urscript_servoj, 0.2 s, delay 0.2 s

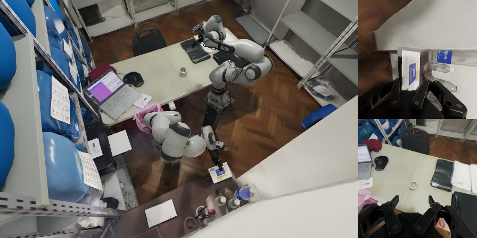R joints -1 -65 -10 -163 -6 126 -7, 344 -373 389, 47 1 -88, 2 -100 -1, 89. L joints -39 -45 -119 -151 -134 102 56, -481 191 41, -77 28 -57, -53 20 82, 55. Camera -511 654 1440, 35 -34 -87, -69 -72 0
servoj([-0.0184, -1.1327, -0.1680, -2.8490, -0.1018, 2.2015, -0.1163]) # right
rq_move(0) # right
servoj([-0.6798, -0.7831, -2.0796, -2.6351, -2.3391, 1.7836, 0.9700]) # left
rq_move(97) # left

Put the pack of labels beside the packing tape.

servoj([-0.7068, -0.7473, -2.0441, -2.6575, -2.3073, 1.7987, 0.9691]) # left
rq_move(211) # left
